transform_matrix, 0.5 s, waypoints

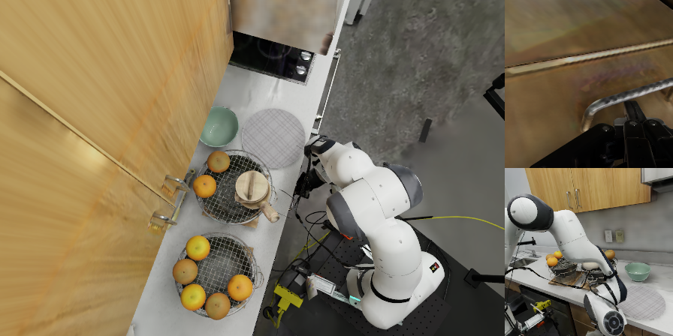R 413 -107 91, 24 61 -75, -51 74 44, 0. Camera 353 220 1510, 18 -20 -96, -76 -65 0
matrix: -0.824 -0.512 0.242 0.413 -0.278 0.738 0.615 -0.107 -0.493 0.439 -0.751 0.091; gripper: 0.000

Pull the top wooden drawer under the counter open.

matrix: -0.899 -0.421 0.117 0.336 -0.309 0.801 0.513 -0.138 -0.310 0.425 -0.850 0.073
